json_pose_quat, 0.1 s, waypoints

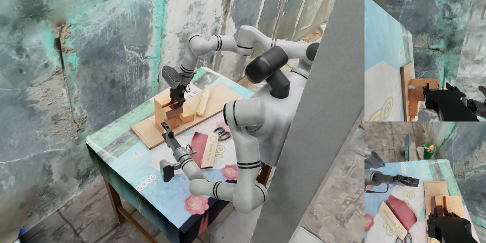R 403 116 194, 24 15 -96, 96 -21 21, 28. L 344 236 151, 95 -32 0, 0 0 100, 63. Camera -319 825 1040, 50 -53 -69, -72 -69 0
{"right": {"position": [0.403, 0.116, 0.194], "rotation": [0.019, 0.765, 0.628, 0.141], "gripper": 0.028}, "left": {"position": [0.344, 0.236, 0.151], "rotation": [0.573, 0.575, 0.413, 0.413], "gripper": 0.063}}

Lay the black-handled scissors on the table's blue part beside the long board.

{"right": {"position": [0.403, 0.114, 0.218], "rotation": [0.023, 0.766, 0.627, 0.143]}, "left": {"rotation": [0.573, 0.574, 0.416, 0.412], "gripper": 0.064}}
